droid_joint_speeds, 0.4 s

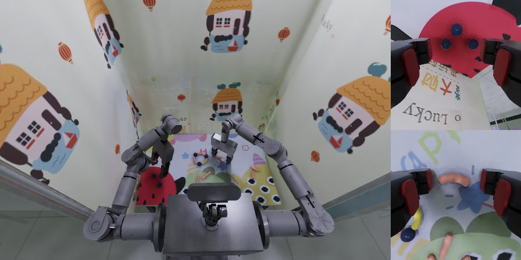R joints 2 102 137 26 -57 71 68, 542 -166 27, 11 -8 -99, -56 -83 0, 106. L joints -5 97 -20 -49 -82 126 -2, 403 306 119, -18 24 -95, -83 -55 2, 106. Camera -124 56 1162, 65 -1 -76, -2 -100 0

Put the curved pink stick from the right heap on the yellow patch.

[0.00, -0.02, -0.01, 0.03, 0.00, -0.02, 0.00, 0.00, 0.00, 0.00, 0.00, 0.00, 0.00, 0.00, 0.00, 0.00]
